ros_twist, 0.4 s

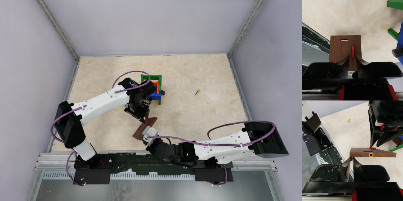R 80 37 133, 54 77 -33, 82 -57 0, 6. L 187 39 132, 0 0 -100, 82 -58 0, 22. Camera -108 -19 862, 48 3 -88, 0 -100 -3

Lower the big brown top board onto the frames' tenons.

right_twist: {linear: {x: 0.002, y: 0.002, z: 0.002}, angular: {x: 0.01, y: 0.00, z: -0.02}}
right_gripper: {position: 0.000}
left_twist: {linear: {x: 0.001, y: 0.000, z: 0.030}, angular: {x: 0.00, y: 0.00, z: 0.00}}
left_gripper: {position: 0.022}
